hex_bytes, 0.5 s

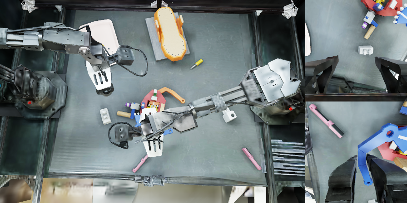R 6 829 114, -7 100 -2, -12 1 99, 13. L -157 761 282, 8 99 -13, 32 -15 -93, 69. Camera 937, 1 96 28, 100 -1 0

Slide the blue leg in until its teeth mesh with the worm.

7B65E59DC7ED76D849FFF9188878817776CE5F4000
